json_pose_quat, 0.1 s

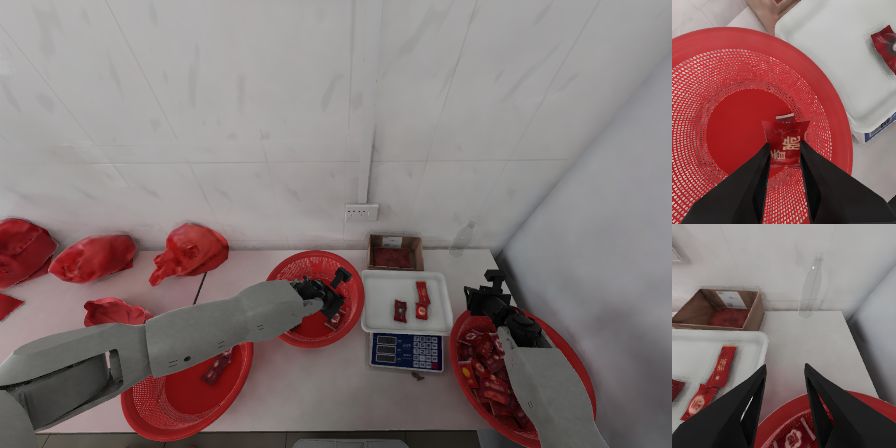R 528 -367 182, 82 0 -57, 0 -100 0, 45. L 507 70 140, 33 -28 -90, -67 -74 -1, 32. Base. Camera 159 61 912, 66 0 -75, 0 -100 0
{"right": {"position": [0.528, -0.367, 0.182], "rotation": [0.000, 0.886, 0.001, 0.464], "gripper": 0.045}, "left": {"position": [0.507, 0.070, 0.140], "rotation": [0.075, 0.909, -0.353, 0.210], "gripper": 0.032}, "base": [0.000, 0.000, 0.000]}

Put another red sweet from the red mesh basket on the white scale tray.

{"right": {"gripper": 0.046}, "left": {"position": [0.508, 0.053, 0.142], "rotation": [0.066, 0.921, -0.321, 0.210], "gripper": 0.026}, "base": [0.000, 0.000, 0.001]}
